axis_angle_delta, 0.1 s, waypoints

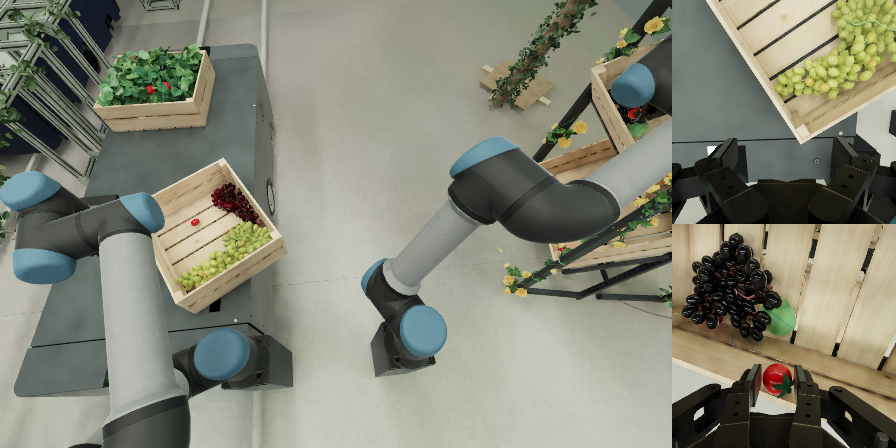R 464 -899 438, 17 -41 -90, -98 -12 -13, 30. L 243 466 319, -1 -2 -100, -2 -100 2, 85. Camera -117 -38 1027, 48 -3 -87, -10 -99 -2

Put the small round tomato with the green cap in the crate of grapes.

right position: 1.1 9.3 4.7; rotation: -0.94 -0.18 0.30 0.7; gripper: 0.0
left position: 0.0 -0.1 0.1; rotation: 0.00 -0.12 -0.99 0.1
